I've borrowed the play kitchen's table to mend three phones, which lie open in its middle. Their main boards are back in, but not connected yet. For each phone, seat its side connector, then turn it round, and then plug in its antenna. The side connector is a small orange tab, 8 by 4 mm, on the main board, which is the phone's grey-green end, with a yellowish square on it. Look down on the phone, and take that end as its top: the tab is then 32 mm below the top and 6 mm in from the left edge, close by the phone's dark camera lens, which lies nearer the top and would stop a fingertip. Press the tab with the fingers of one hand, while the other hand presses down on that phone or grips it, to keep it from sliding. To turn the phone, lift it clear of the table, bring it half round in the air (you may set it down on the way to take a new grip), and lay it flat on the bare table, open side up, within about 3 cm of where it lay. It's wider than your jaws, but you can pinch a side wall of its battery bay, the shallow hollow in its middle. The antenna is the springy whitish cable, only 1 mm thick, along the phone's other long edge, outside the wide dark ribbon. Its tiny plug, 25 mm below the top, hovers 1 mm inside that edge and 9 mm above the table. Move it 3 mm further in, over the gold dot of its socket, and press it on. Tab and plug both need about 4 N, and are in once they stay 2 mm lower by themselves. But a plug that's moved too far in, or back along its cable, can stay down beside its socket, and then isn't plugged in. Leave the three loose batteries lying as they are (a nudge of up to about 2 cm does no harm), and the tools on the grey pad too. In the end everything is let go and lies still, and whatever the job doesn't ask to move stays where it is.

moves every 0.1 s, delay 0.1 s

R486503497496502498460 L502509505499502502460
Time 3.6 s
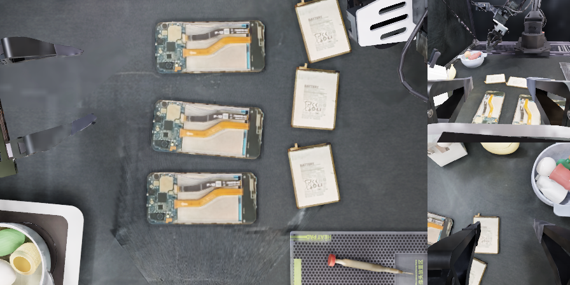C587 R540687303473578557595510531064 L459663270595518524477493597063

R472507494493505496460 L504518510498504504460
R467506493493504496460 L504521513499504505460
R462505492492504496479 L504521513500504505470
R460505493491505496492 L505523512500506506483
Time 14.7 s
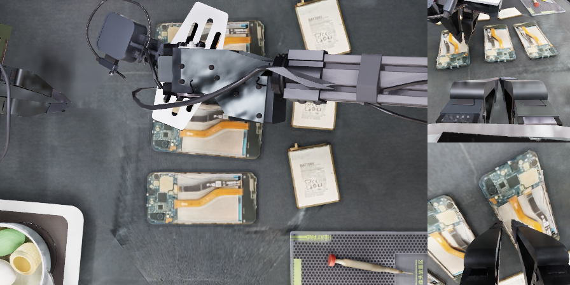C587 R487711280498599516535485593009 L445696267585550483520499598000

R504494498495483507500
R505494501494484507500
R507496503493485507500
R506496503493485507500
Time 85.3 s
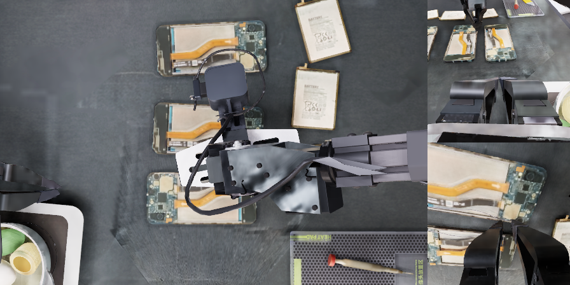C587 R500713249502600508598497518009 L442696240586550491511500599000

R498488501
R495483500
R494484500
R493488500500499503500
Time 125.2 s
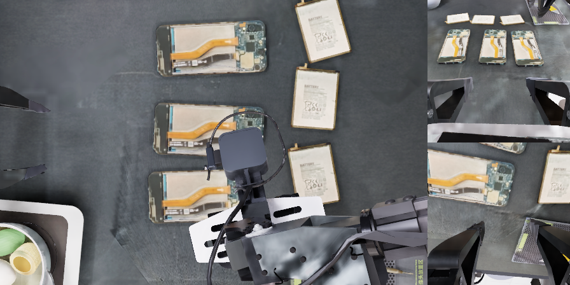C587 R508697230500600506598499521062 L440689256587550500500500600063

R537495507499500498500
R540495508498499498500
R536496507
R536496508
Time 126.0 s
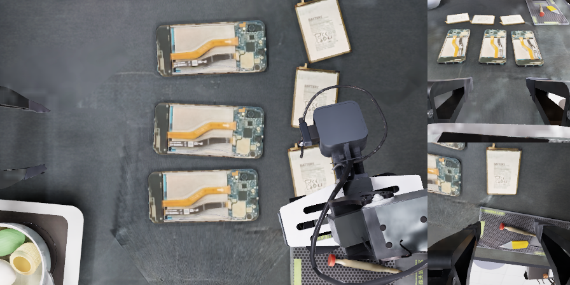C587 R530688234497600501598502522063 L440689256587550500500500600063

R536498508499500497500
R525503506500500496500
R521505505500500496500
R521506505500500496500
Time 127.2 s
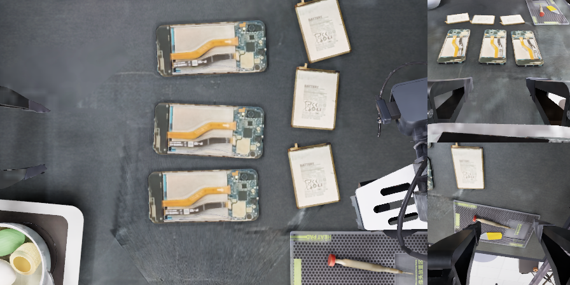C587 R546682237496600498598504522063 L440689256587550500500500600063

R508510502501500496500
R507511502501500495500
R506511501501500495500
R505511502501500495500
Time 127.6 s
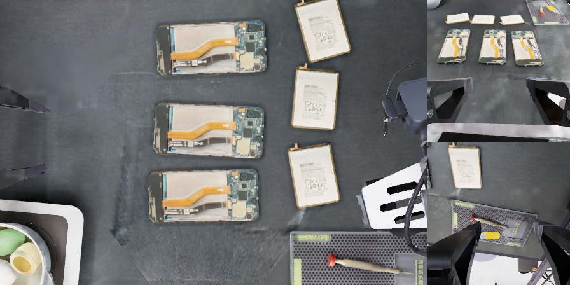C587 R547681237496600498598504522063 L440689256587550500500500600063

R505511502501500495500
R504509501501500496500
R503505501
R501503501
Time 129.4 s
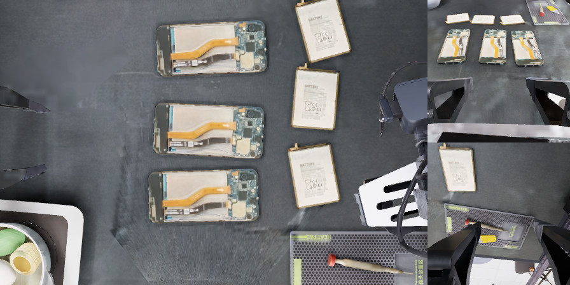C587 R548684238500600499598500522063 L440689256587550500500500600063

done
